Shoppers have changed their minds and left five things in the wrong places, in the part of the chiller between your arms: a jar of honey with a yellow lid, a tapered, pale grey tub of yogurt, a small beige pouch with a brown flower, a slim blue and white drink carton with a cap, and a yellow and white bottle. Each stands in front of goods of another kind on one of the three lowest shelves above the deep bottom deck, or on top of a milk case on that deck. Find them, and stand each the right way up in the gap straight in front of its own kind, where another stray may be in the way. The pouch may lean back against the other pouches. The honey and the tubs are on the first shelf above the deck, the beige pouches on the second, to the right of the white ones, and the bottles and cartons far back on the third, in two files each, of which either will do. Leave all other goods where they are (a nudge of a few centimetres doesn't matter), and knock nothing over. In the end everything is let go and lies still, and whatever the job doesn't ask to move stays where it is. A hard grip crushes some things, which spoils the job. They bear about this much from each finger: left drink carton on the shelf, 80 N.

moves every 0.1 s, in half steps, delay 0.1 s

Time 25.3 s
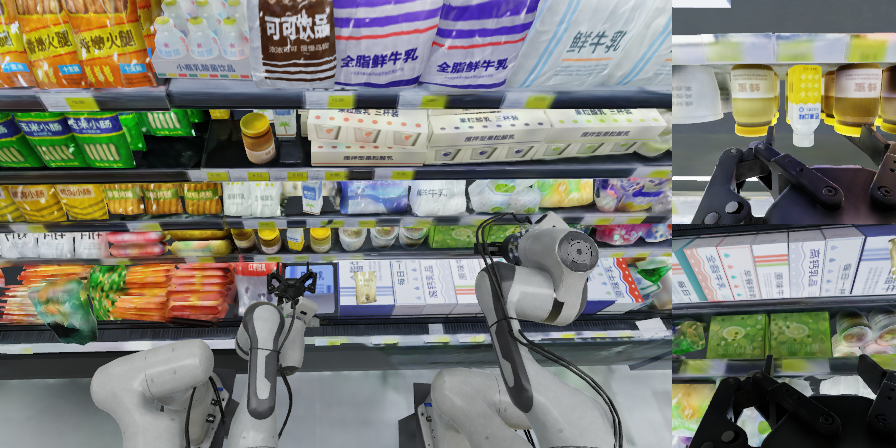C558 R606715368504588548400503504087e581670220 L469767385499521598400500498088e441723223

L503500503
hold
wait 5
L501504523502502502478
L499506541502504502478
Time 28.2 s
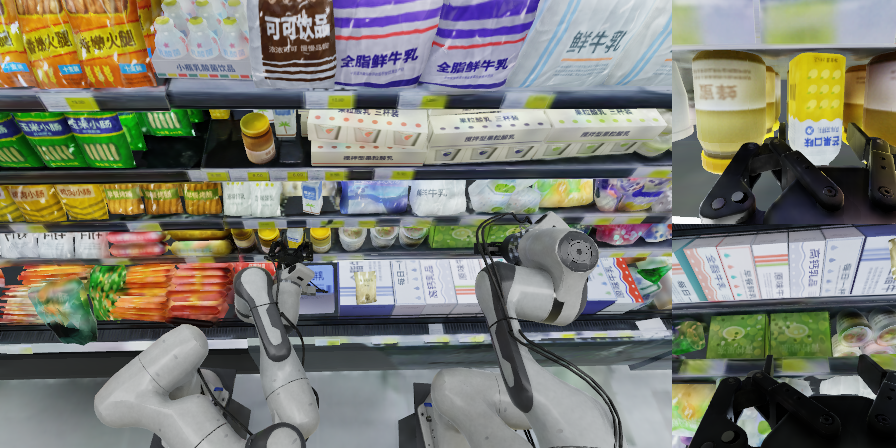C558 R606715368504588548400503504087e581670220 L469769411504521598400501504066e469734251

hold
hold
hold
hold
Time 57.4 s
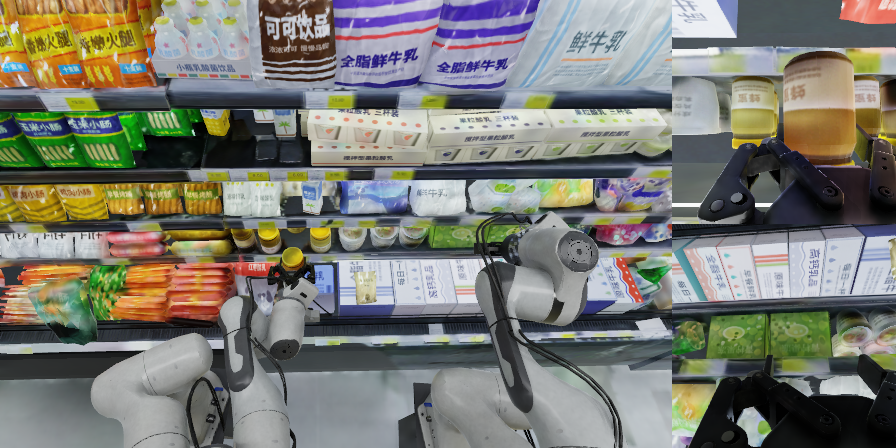C558 R606715368504588548400503504087e581670220 L469768387498543590400500498069e450695236

L500498518
L500498537
L499500559
L498504573
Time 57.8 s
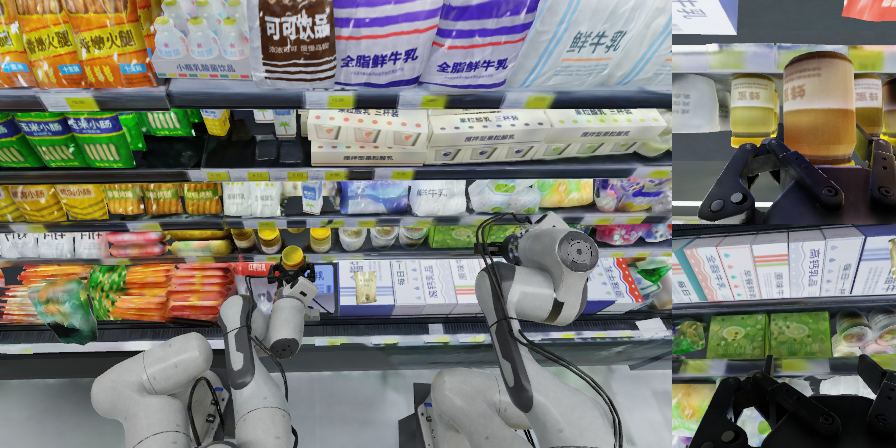C558 R606715368504588548400503504087e581670220 L469767390498542591400501498069e454695240

L500506582
L502508582
L506506557495504503490
L509506549495504503490
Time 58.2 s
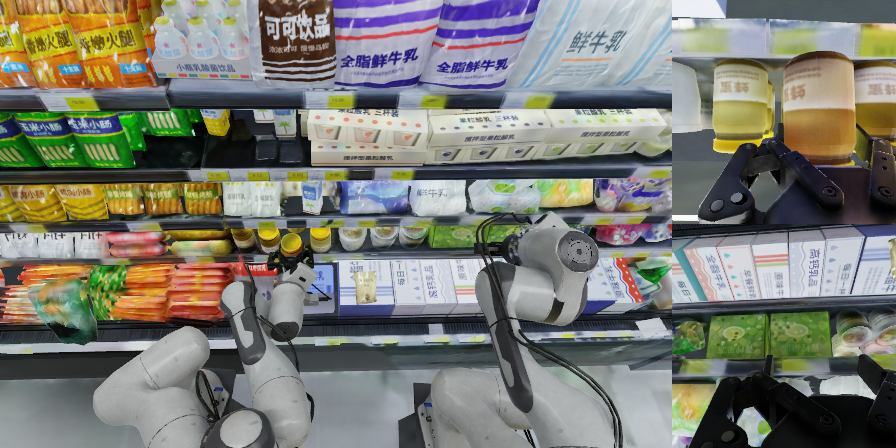C558 R606715368504588548400503504087e581670220 L467767402497540592400501496069e463695251

L511506540493504503490
L514506536493504503490
L514504528493504503490
L513506525495506503490
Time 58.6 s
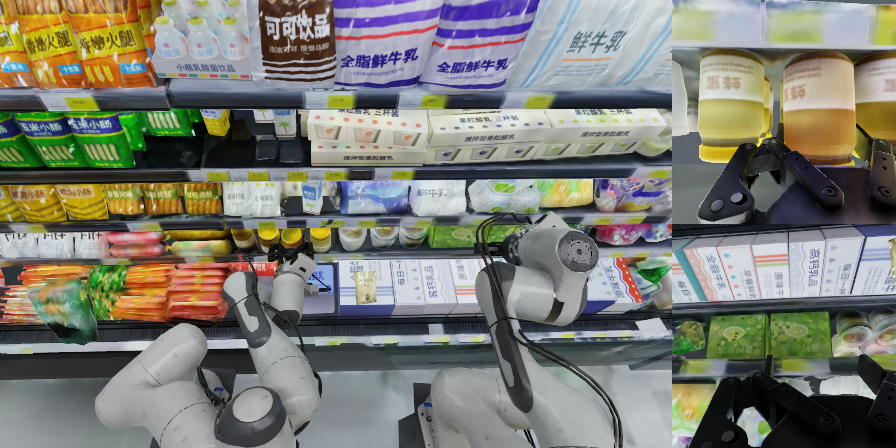C558 R606715368504588548400503504087e581670220 L468768408497540591400501496069e468695259

L512508521495506503490
L510510519495504503490
L510508519495504503490
L507504514495504503490
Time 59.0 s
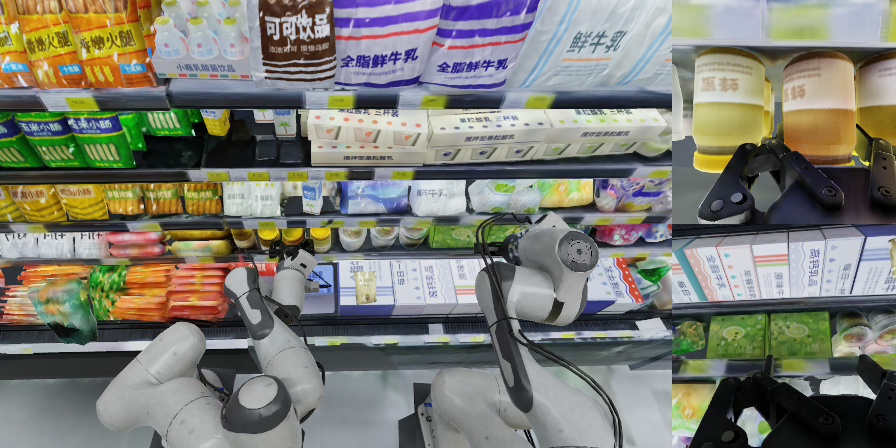C558 R606715368504588548400503504087e581670220 L468770411497541591400501496069e470696263

L508506512495504503490
L506510508495504503490
L505512505495504503490
L505508503
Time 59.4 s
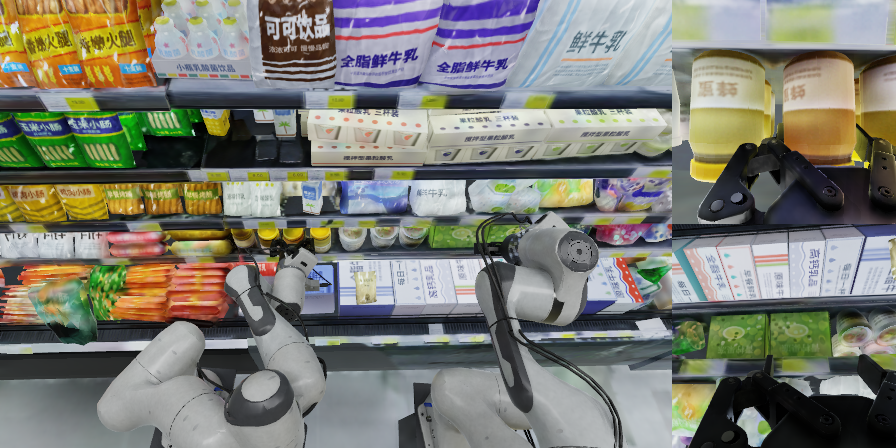C558 R606715368504588548400503504087e581670220 L468771412498541591400501497069e471696265

L506508501
L506508501495502503490
L506508499495502503490
L506508499495502503490
L506508499495502503490
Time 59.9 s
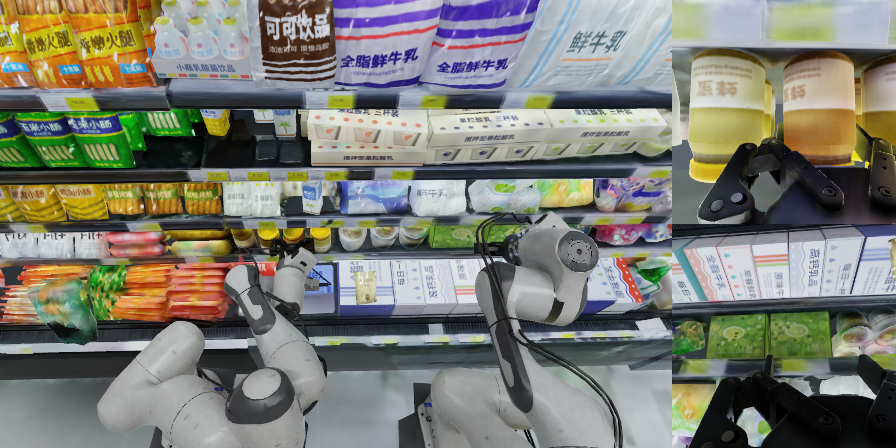C558 R606715368504588548400503504087e581670220 L468771412498541591400501497069e471696266

L504508499
L502508498
L503508497
L501508496
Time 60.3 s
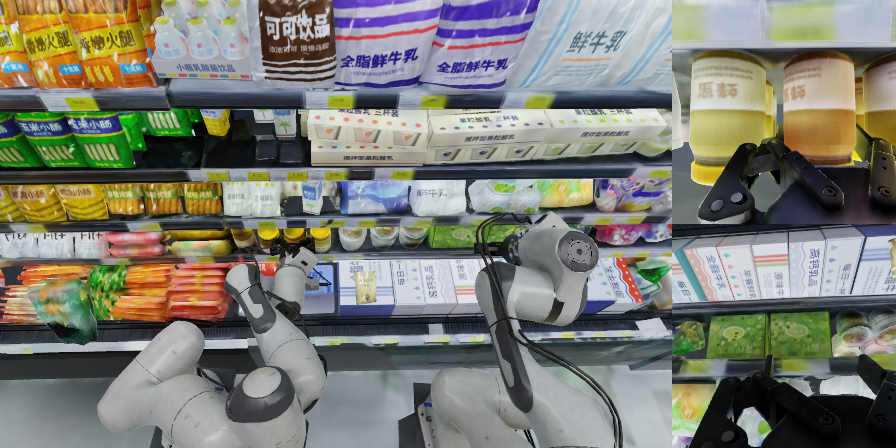C558 R606715368504588548400503504087e581670220 L469771413498541591400500498069e471695267

L501508494
L501508494
L501508494
L501508494
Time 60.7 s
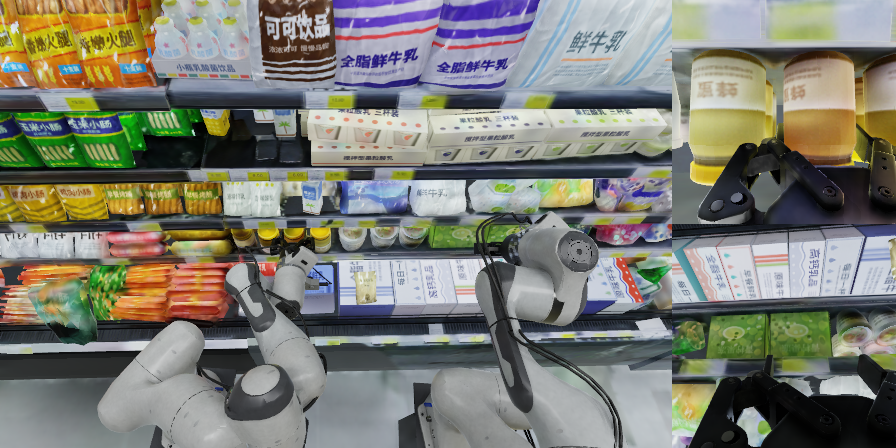C558 R606715368504588548400503504087e581670220 L469771413498542591400500498069e471695267

L501508494
L501508494498500502514
L501508494498500500509
L501508494498500500509
L498502498
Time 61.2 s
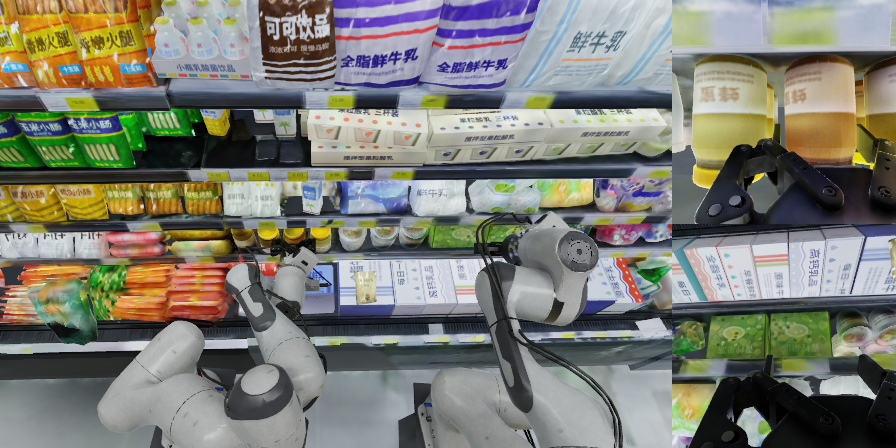C558 R606715368504588548400503504087e581670220 L470772412499543590400499499078e471694267

L494494488
L495490476
L494490462
L493488449
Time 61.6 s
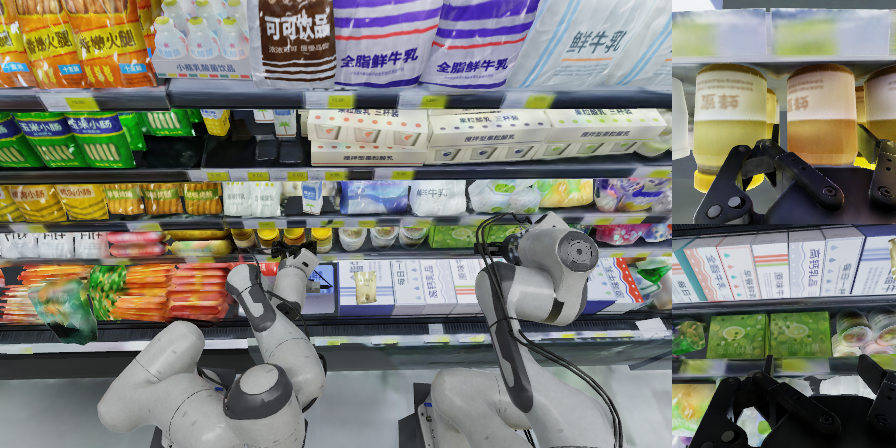C558 R606715368504588548400503504087e581670220 L470773410499544590400499499078e470694265

L492482437
L490478428505496497500
L488470417507496497500
L486462409507496497500
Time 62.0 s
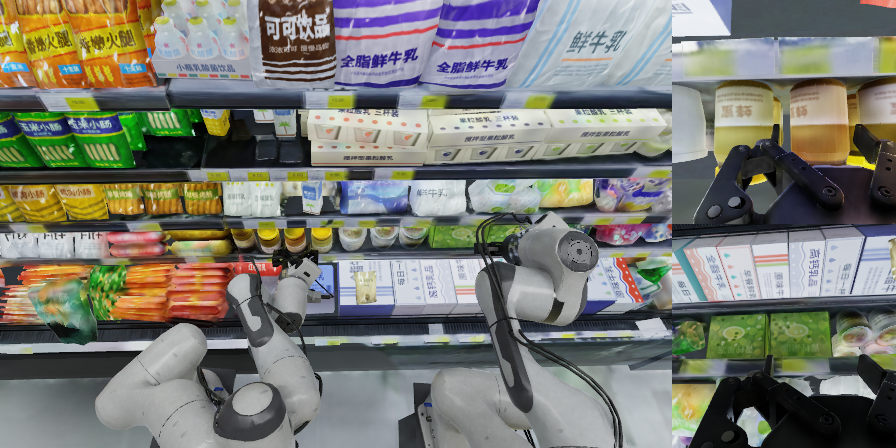C558 R606715368504588548400503504087e581670220 L471774400499545589400498500078e464693255

L484458425507496495500
L485440433510498494500
L486424445512500494500
L490394465516504493500
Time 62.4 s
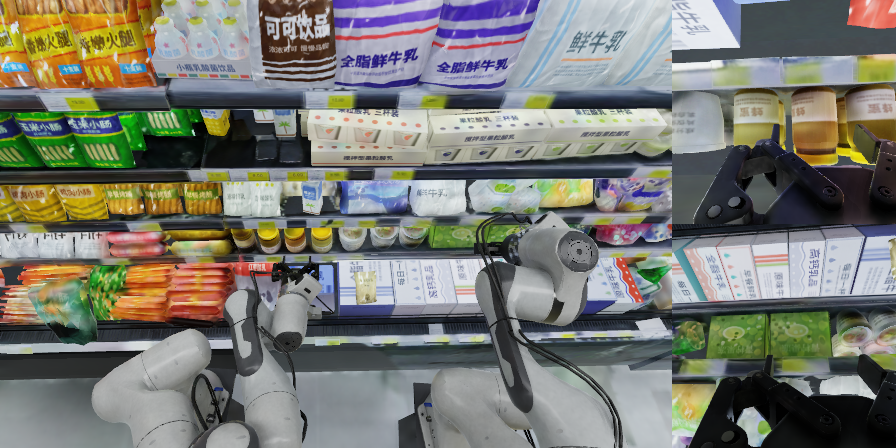C558 R606715368504588548400503504087e581670220 L472770388500545589400498501078e454692241

L495370478518508494500
L499346494519512496500
L500336502519512496500
L503334505517514498500
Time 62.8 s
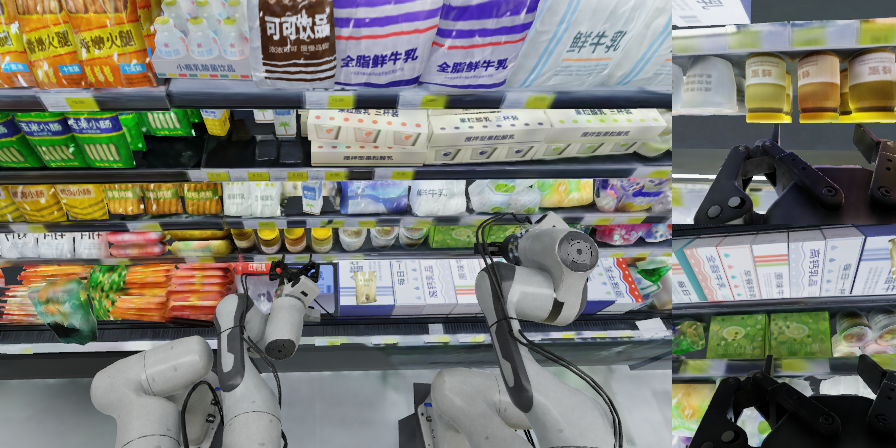C558 R606715368504588548400503504087e581670220 L474752386507539592400500507078e442688234

L505338503515516497500
L508340502515516499500
L508344500513518497500
L509356498513518497500
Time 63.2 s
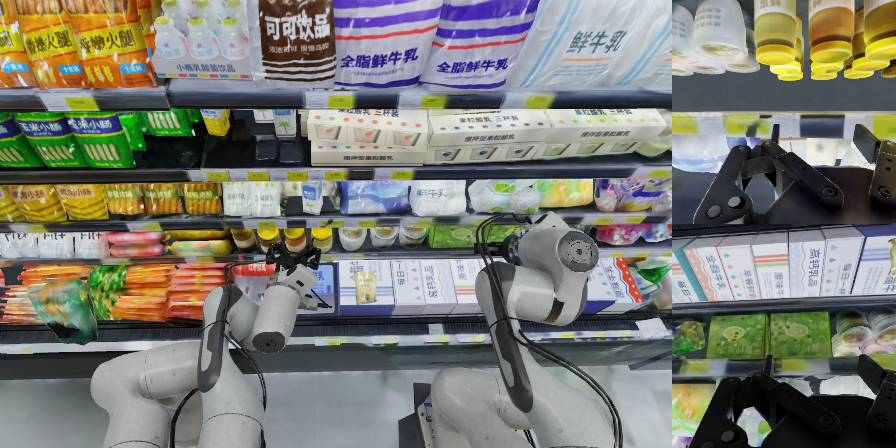C558 R606715368504588548400503504087e581670220 L477728388514532594401500515078e433682232

L511366496511516496500
L511392496509514498500
L513412497507512497500
L509442496505508497500
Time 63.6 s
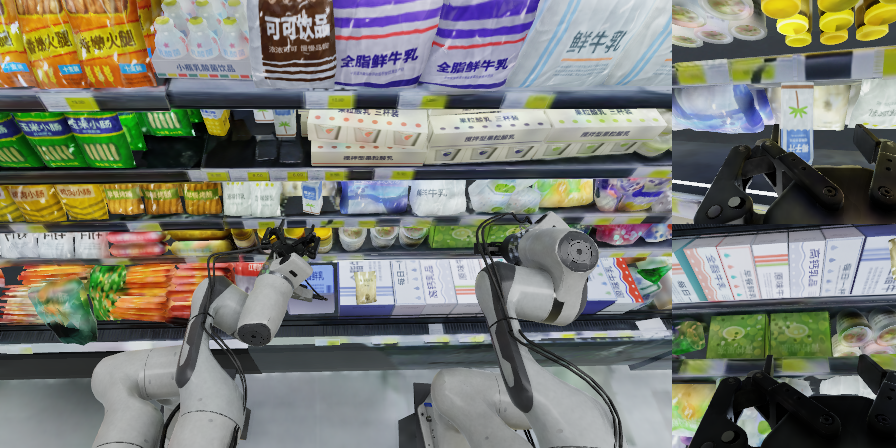C558 R606715368504588548400503504087e581670220 L478713388521528594402499522078e425677232

L507464495503504497500
L505476495
L503478495
L503478495
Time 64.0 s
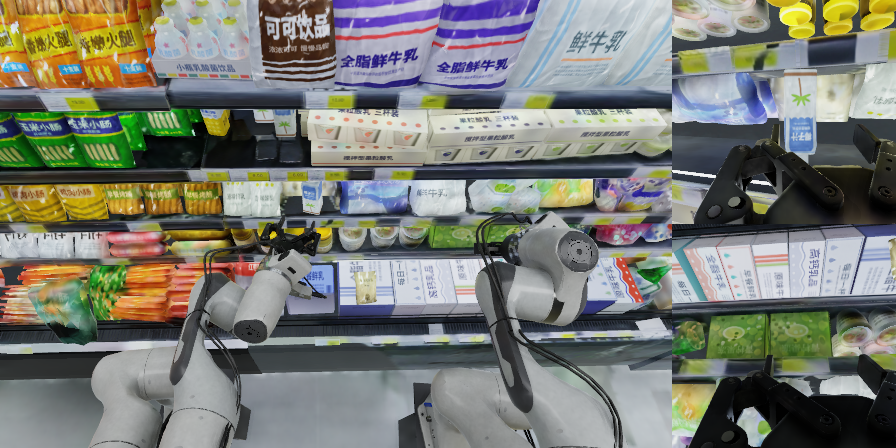C558 R606715368504588548400503504087e581670220 L478711388522528594403499523078e423675232

L503478495
L503480495
L501486494
L499492496
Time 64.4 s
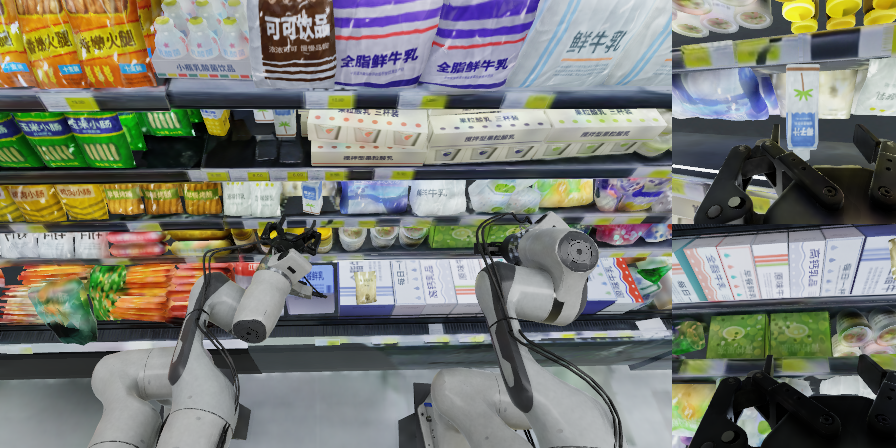C558 R606715368504588548400503504087e581670220 L479709388523527593403500524078e422675232

L497496497
L496498499
L496498501
L496498501
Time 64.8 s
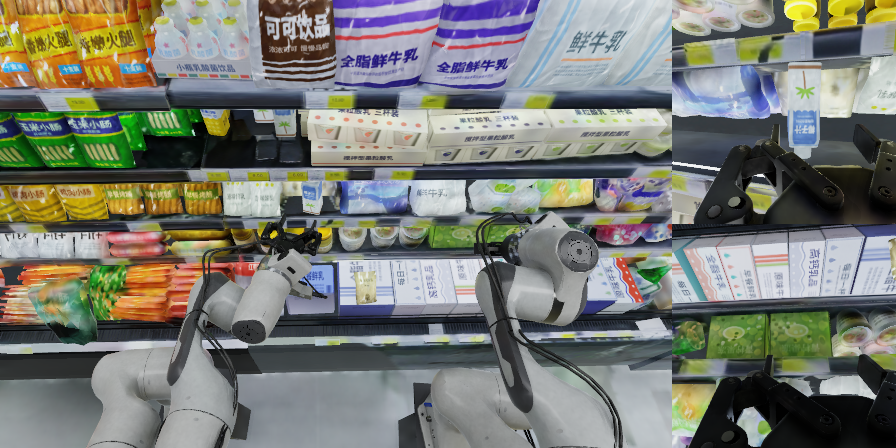C558 R606715368504588548400503504087e581670220 L479708387523527593403500524078e422675232

L496498499
hold
hold
hold
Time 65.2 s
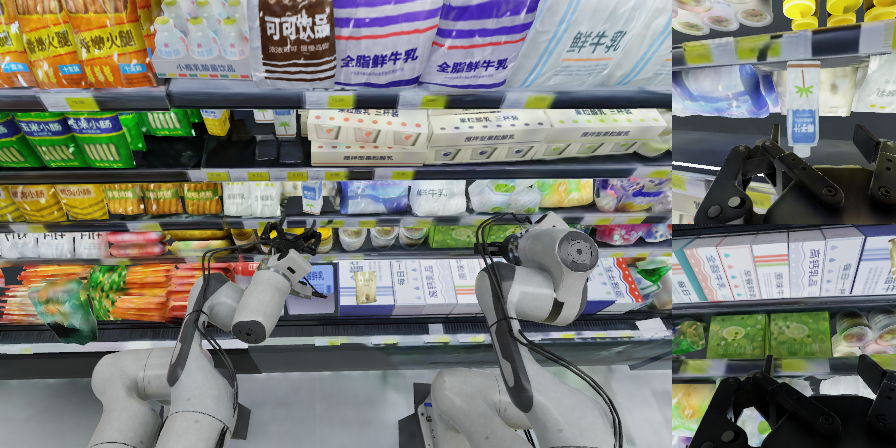C558 R606715368504588548400503504087e581670220 L479708387523526594403500524078e422676232

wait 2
L504506519
L510508537
L520512564
L534514584
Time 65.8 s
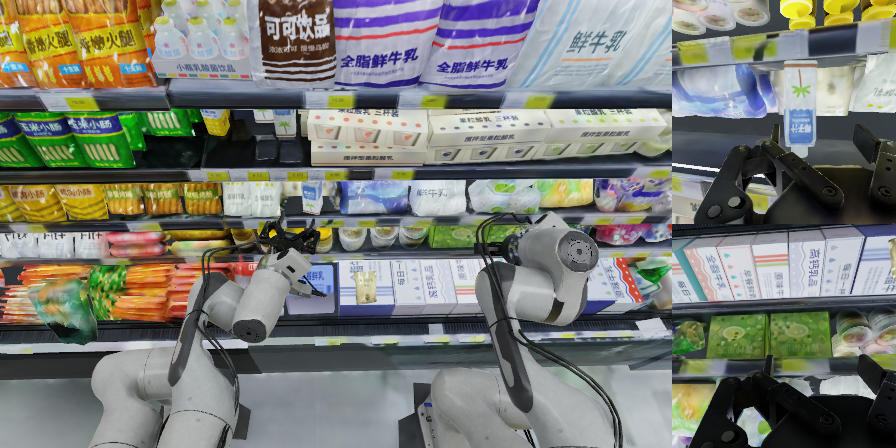C558 R606715368504588548400503504087e581670220 L478708390521526594403499522078e425675234

L536512574
L538510574498506498500
L540508567498506498500
L537506554498508498500
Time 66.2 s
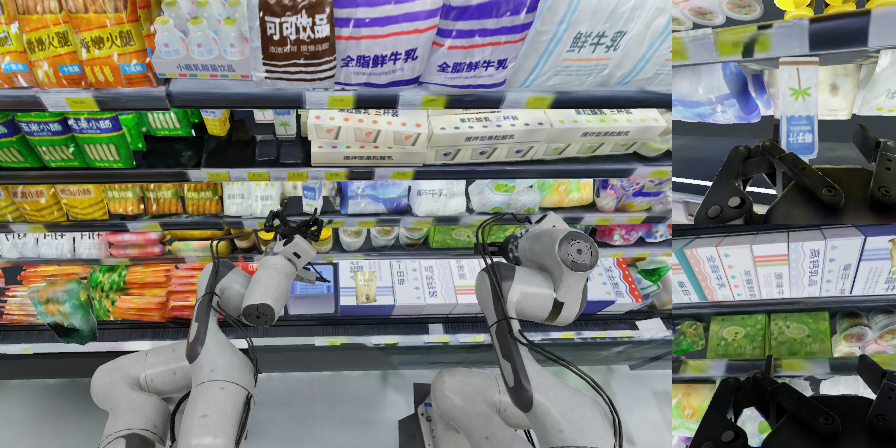C558 R606715368504588548400503504087e581670220 L480710400520526595402498521078e435671243

L534504549498508498500
L531500544498508498500
L530500540498506498500
L528500537501506496500
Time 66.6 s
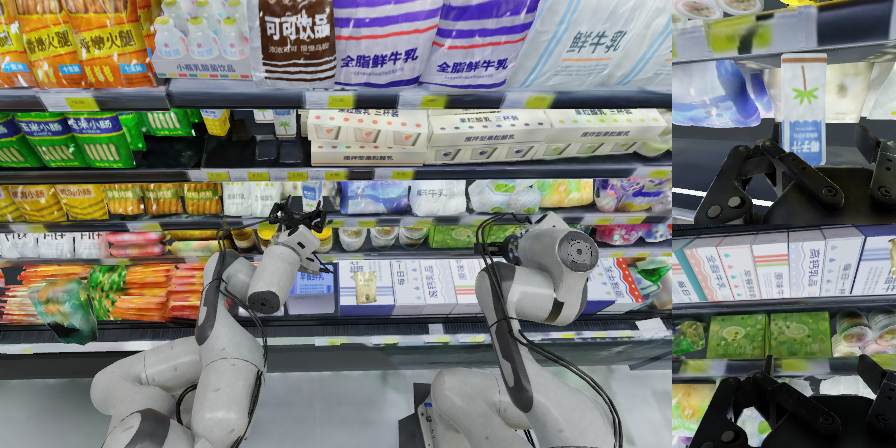C558 R606715368504588548400503504087e581670220 L482710405520526594402499521078e439668249

L527500533501506496500
L526500531500508498500
L524498530500506498500
L524498530500508498500
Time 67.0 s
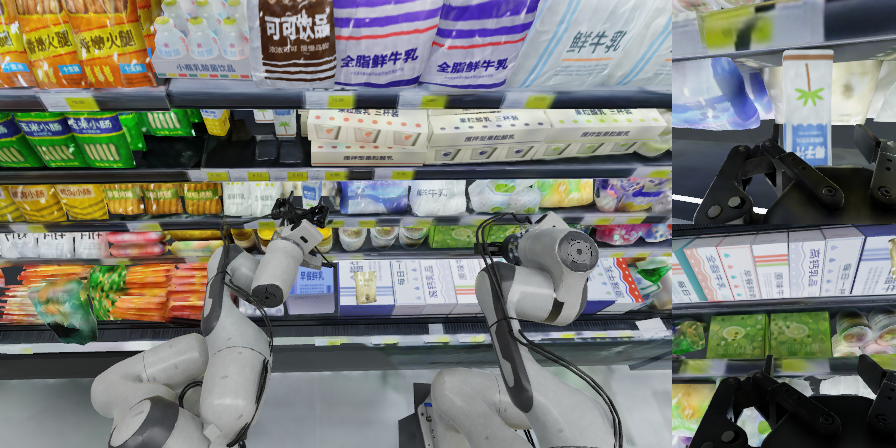C558 R606715368504588548400503504087e581670220 L483710409520526594402498521078e442667253

L523498526501506496500
L520498521501506496500
L519498515501506496500
L518498510501508496500
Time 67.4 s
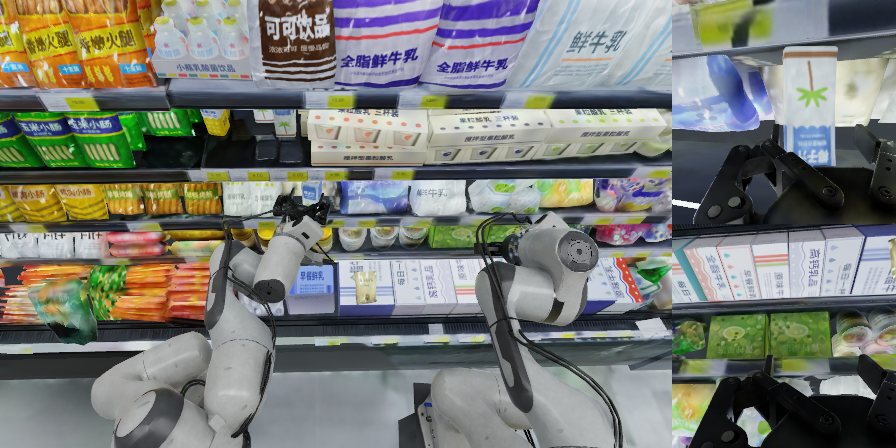C558 R606715368504588548400503504087e581670220 L483710411520526594402498521078e443666256

L518498510501508496500
L516498510498506498500
L512500509
L511498507
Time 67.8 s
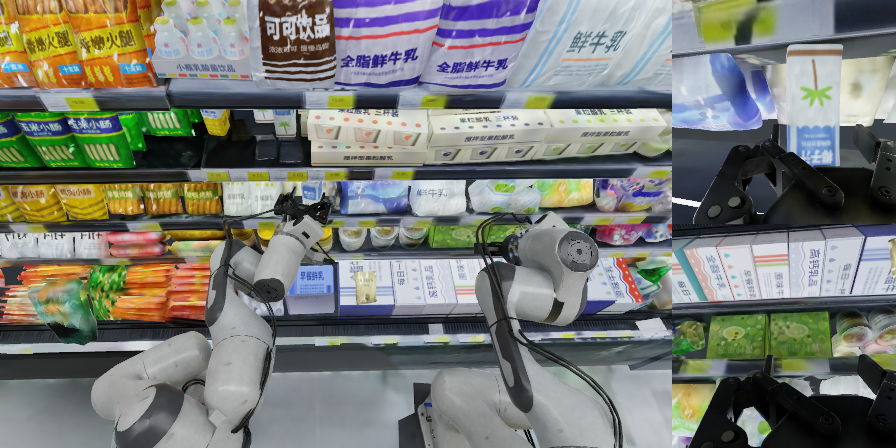C558 R606715368504588548400503504087e581670220 L485710411522526594403499523078e443665257

L507498504
hold
hold
hold
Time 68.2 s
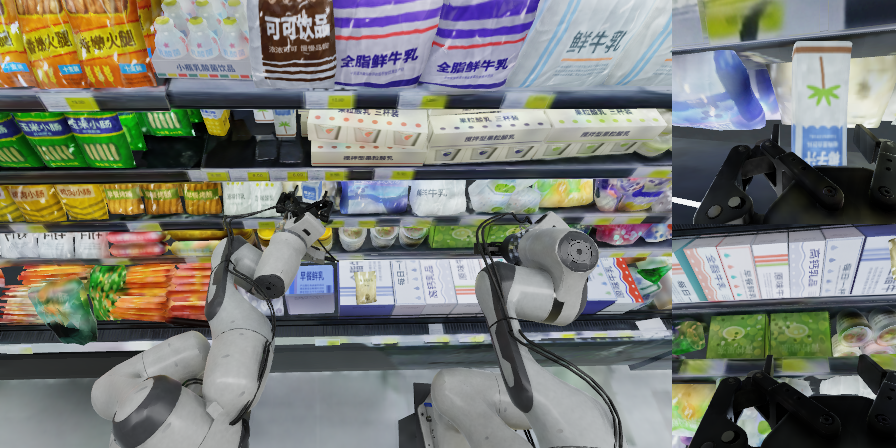C558 R606715368504588548400503504087e581670220 L486710412523527594403500524078e443664259

hold
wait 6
L497500497502500500460
L498500500502500500460
L498500500502500500460
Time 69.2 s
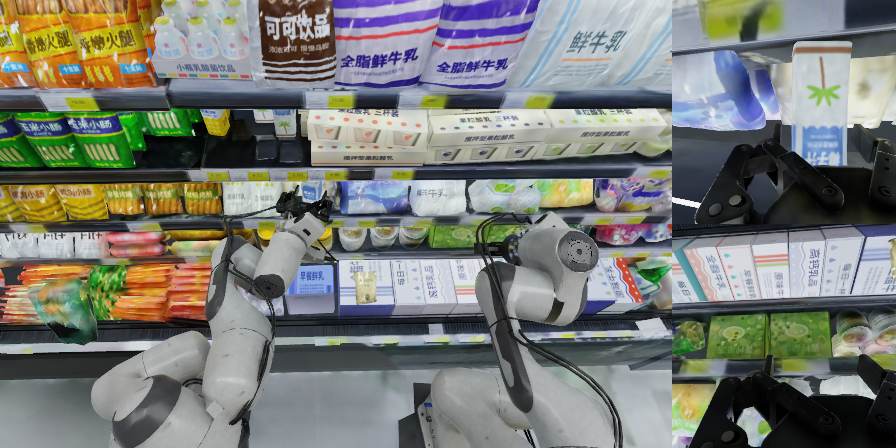C558 R606715368504588548400503504087e581670220 L486710412523527594403500524065e443664259

L498500500502500500460
L498500500502500500460
L498500500500500500460
L498500502500500500460
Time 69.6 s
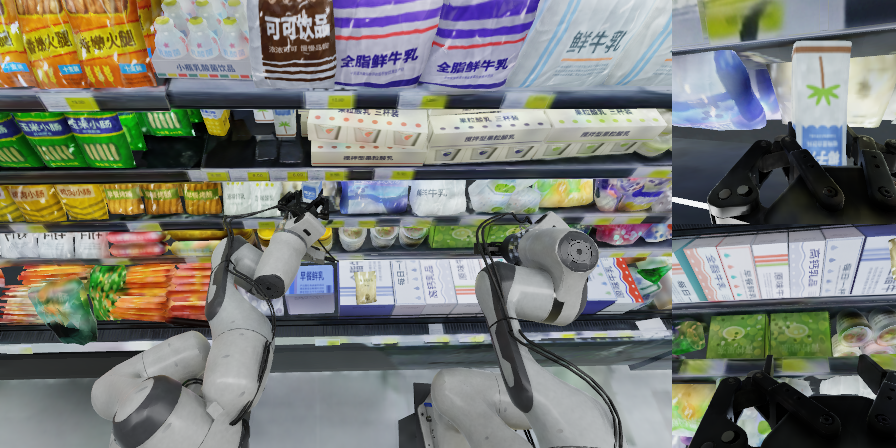C558 R606715368504588548400503504087e581670220 L486710412523526594403500524049e443664259

L498500502500500500460
L496490499
L496478499
L493474486
L491470475
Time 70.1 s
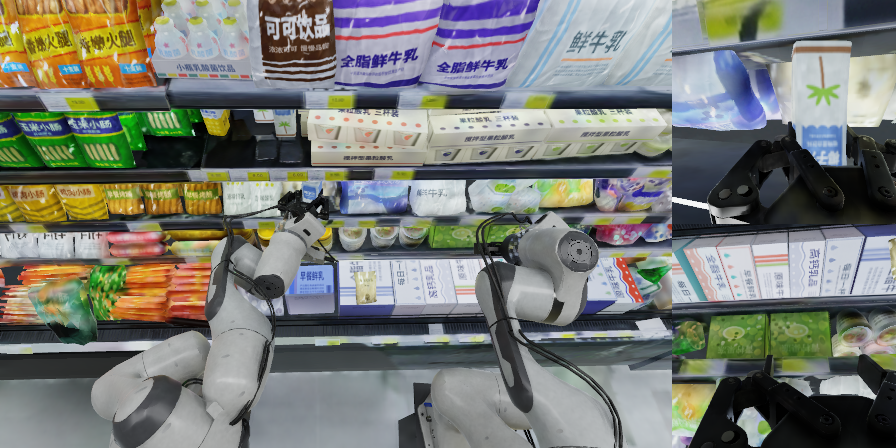C558 R606715368504588548400503504087e581670220 L486709412523526594403499524049e442664258

L490474455
L485478439
L481482430
L478482425
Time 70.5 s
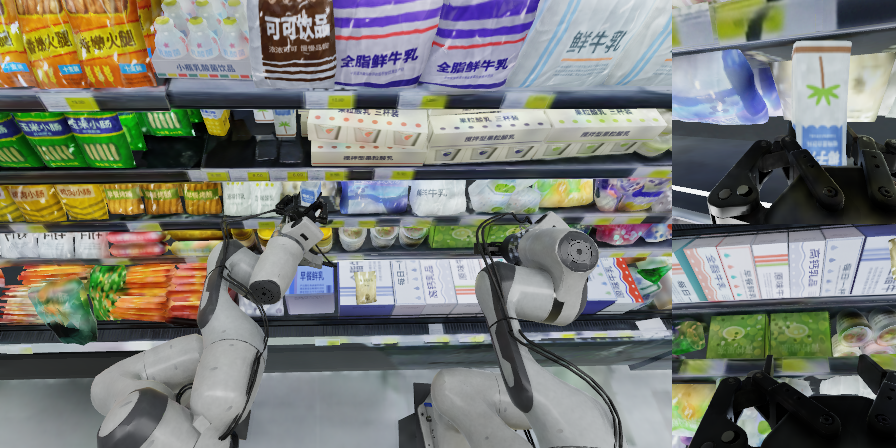C558 R606715368504588548400503504087e581670220 L485708405524527593403499526049e437665252

L474482424
L472480426503494497490
L468478417501494494490
L466476408501494494490
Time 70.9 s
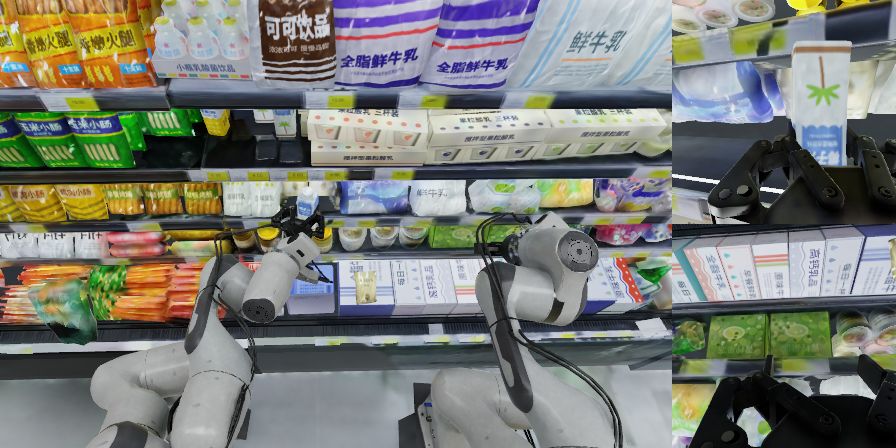C558 R606715368504588548400503504087e581670220 L483708395524527593403497526049e429670241

L471476428502494492490
L470460432502492492490
L469446439502490492490
L466414451500486492490
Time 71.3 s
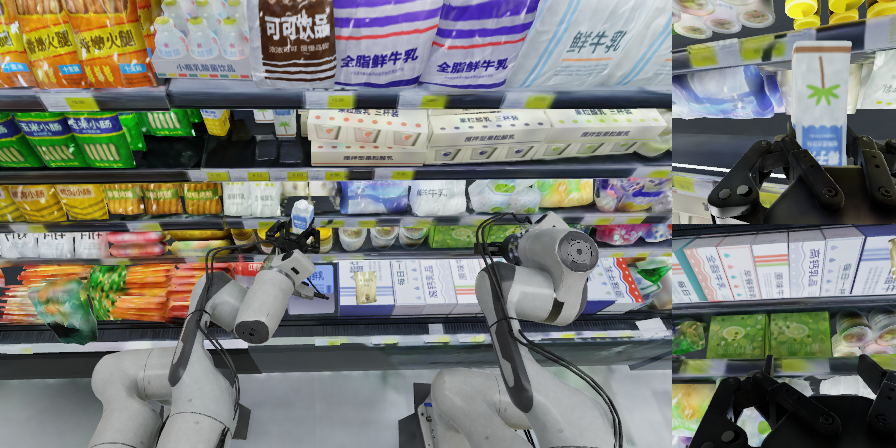C558 R606715368504588548400503504087e581670220 L480706385522527594403497524049e420678229

L468386460502484492490
L469358472502482492490
L477340483501480496490
L480330487500480498490
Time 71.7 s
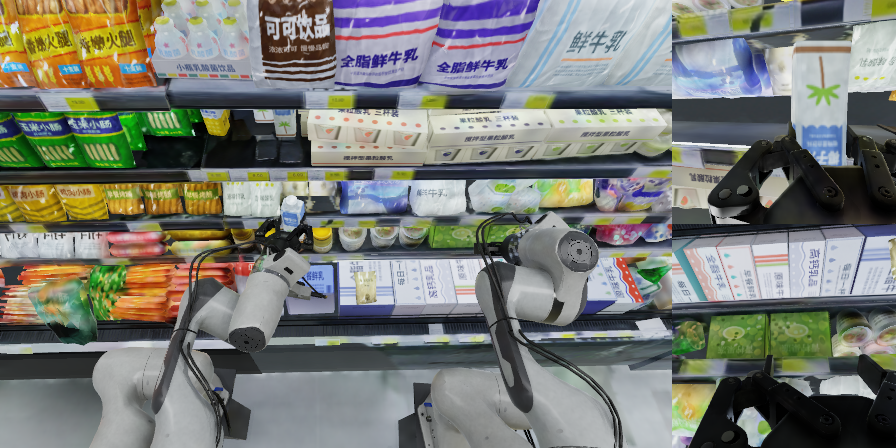C558 R606715368504588548400503504087e581670220 L475690381515526595401500516049e415688222

L481326494500480500490
L480326499500478502490
L479330503498478502490
L482350514498480502490
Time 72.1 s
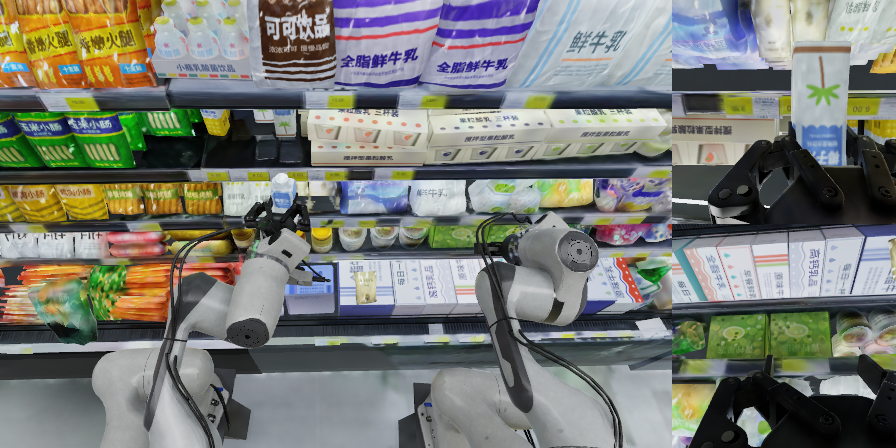C558 R606715368504588548400503504087e581670220 L471667380506524597400500506049e419692221

L484368523496484501490
L489412528496490501490
L497446532494496501490
L501470531492500500490
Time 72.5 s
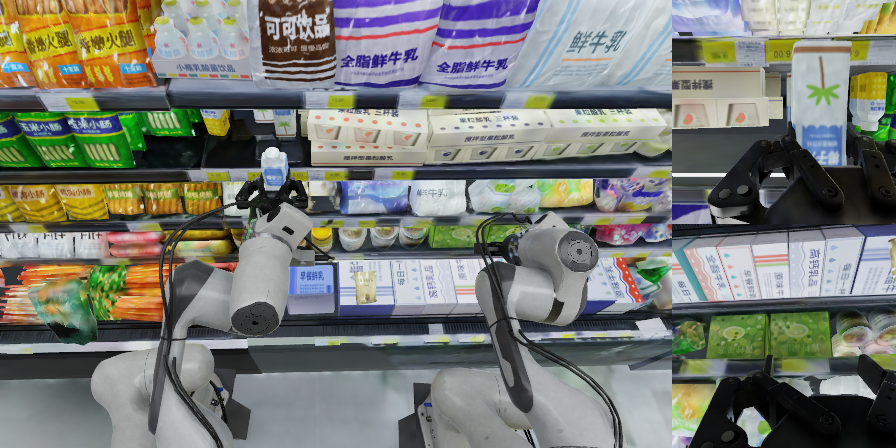C558 R606715368504588548400503504087e581670220 L469652382498522598400499498049e427691224

L501480531490500500490
L502482525492502498490
L504482519492502498490
L503484515492502498490
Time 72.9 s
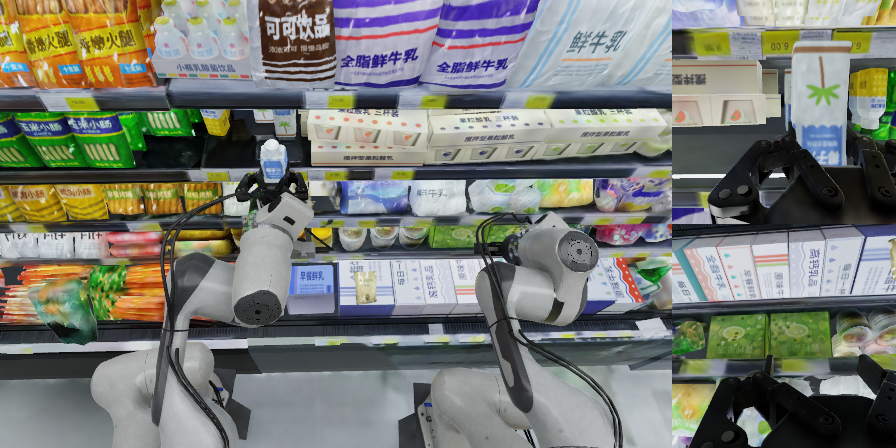C558 R606715368504588548400503504087e581670220 L469652385497523597400499497049e428689226

L504484511494502499490
L504484511494502499490
L502484511494502499490
L502486511494502499490
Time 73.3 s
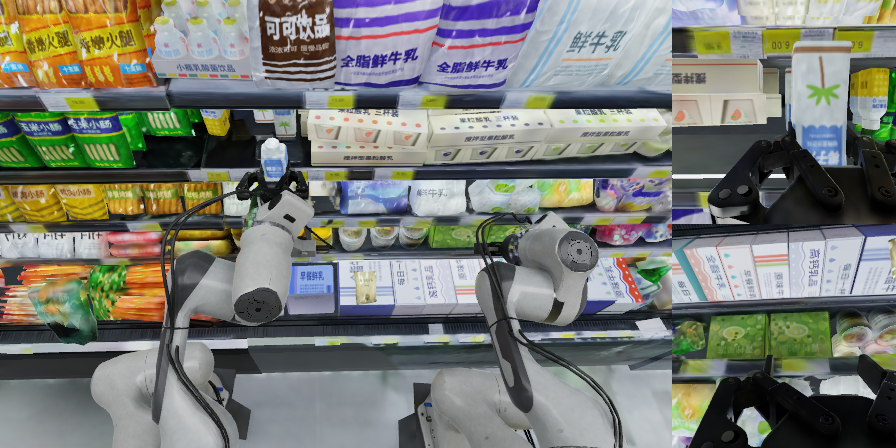C558 R606715368504588548400503504087e581670220 L469651385497524597400500497049e428687226

L502490509
L503496505
hold
hold
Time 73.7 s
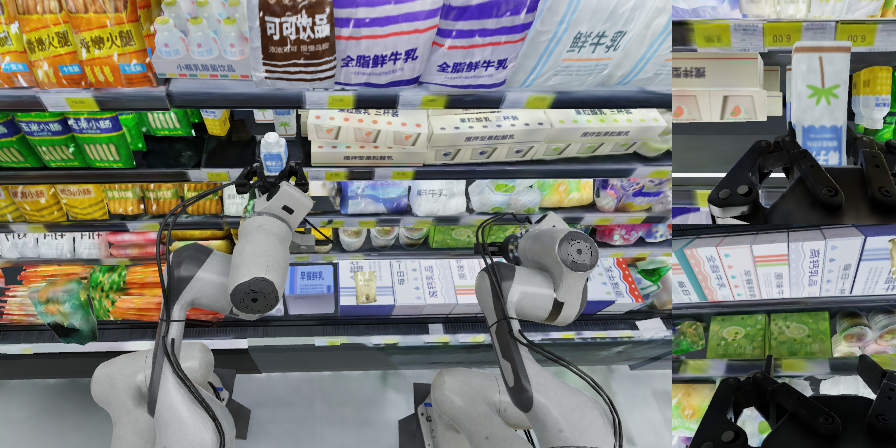C558 R606715368504588548400503504087e581670220 L469649387498526597400500498049e428685228

L499502496
L499502496
L499502496
L499502496
L499502496
L499502496
L499502496
L499502496
L499502496
L498504498
